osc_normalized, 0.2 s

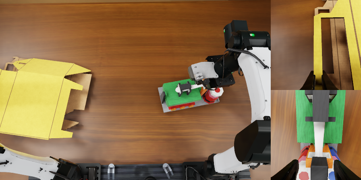R 297 -226 177, -6 22 -97, 98 18 -2, 43. L 285 601 84, 69 -10 -71, -16 -99 -1, 9. Camera 28 21 917, 31 0 -95, -1 -100 0

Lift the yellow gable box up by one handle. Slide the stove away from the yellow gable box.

[0.010, -0.005, 0.060, 0.000, -0.008, 0.000, 0.08, 0.000, 0.001, -0.006, -0.004, 0.005, -0.002, 1.00]
